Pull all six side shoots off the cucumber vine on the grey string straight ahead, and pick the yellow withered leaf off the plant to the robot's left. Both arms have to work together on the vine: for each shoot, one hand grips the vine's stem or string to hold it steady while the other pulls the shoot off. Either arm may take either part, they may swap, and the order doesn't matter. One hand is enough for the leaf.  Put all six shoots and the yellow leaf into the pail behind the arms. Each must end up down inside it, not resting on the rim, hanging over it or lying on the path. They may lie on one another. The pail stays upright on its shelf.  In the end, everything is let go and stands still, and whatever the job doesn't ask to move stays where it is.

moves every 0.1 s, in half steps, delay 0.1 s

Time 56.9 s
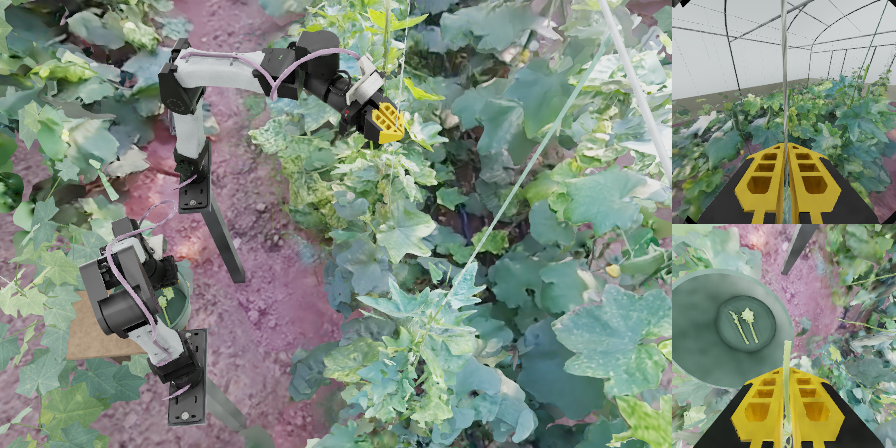C563 R389835383508599515596488525004 L523705398577499436436500423003

R419556497500502525497
R423560498499502523497
R437570499499502516497
R449578503500502513497
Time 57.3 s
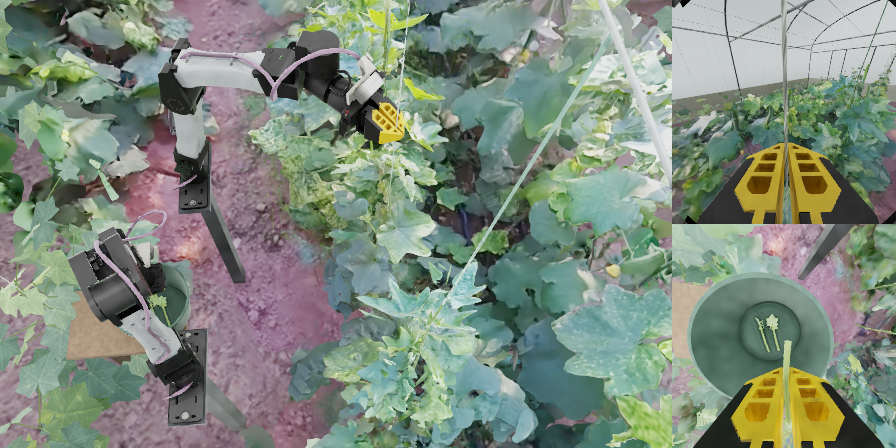C563 R378845382500599516597496525004 L523705398577499436436500423003

R458582501499504508497
R470586501500504506497
R480586504500502506497
R486586506502502507497
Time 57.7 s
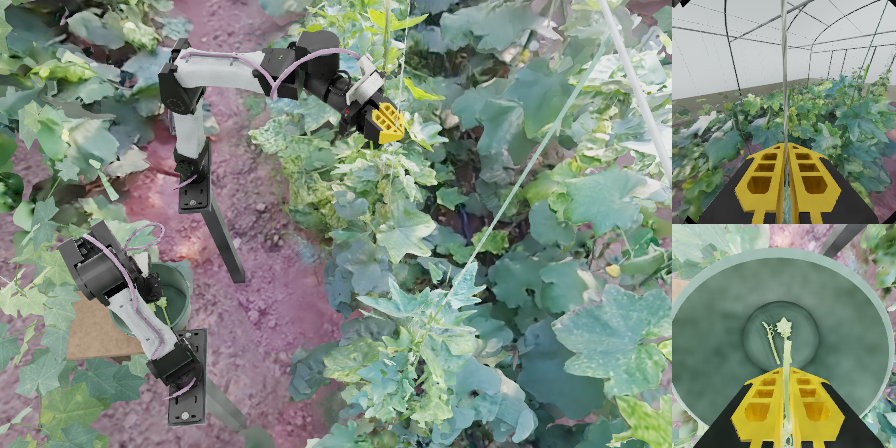C563 R374859381499599514597497525004 L523705398577499436436500423003

R487578506502502507497
R487570506502500507497
R487542508502500507527
R486520510502500507527
